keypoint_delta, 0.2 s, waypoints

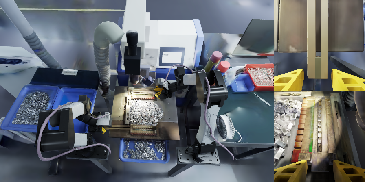R 124 843 548, -83 55 3, 4 0 100, 32. L -186 868 331, 48 88 -2, -3 -1 -100, 33. Camera 871, 0 83 55, 100 0 0

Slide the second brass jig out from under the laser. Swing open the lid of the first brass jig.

R500501499503503524501504473 L500500501499500516498500483
